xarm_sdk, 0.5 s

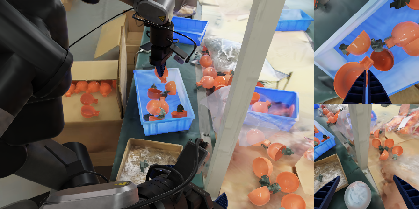R 241 -405 259, 74 33 -59, 41 -91 0, 102. L 454 170 112, -1 0 -100, -83 -56 1, 3. Camera 14 -645 774, 34 66 -67, 89 -46 0
right.set_servo_cartesian([240.9, -404.8, 258.6, 179.6, -54.2, 24.4])
right.set_gripper_position(850)
left.set_servo_cartesian([453.9, 170.0, 112.0, 179.6, 0.6, -55.6])
left.set_gripper_position(29)

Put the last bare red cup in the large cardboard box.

left.set_servo_cartesian([414.7, 197.8, 182.9, 179.8, 0.3, -55.7])
left.set_gripper_position(0)
